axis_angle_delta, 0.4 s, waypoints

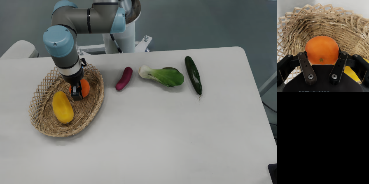R 480 85 39, 0 0 -100, 86 50 0, 66. Camera 789 446 869, -42 -17 -89, -40 92 2

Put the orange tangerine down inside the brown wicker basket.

position: 0.0 0.0 0.6; rotation: 0.36 -0.93 0.11 0.2; gripper: 8.8
